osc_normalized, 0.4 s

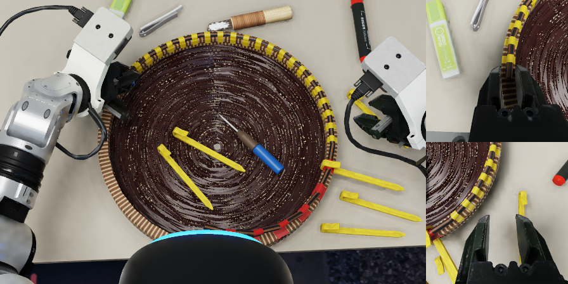R 348 -196 67, 46 47 -76, 70 -72 -2, 27. L 415 124 47, 60 -44 -67, -59 -81 1, 14. Camera -2 0 864, 36 1 -93, 1 -100 -1

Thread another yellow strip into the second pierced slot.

[0.011, -0.086, -0.049, -0.020, 0.010, 0.002, 0.32, 0.000, 0.000, 0.000, 0.000, 0.000, 0.000, 1.00]
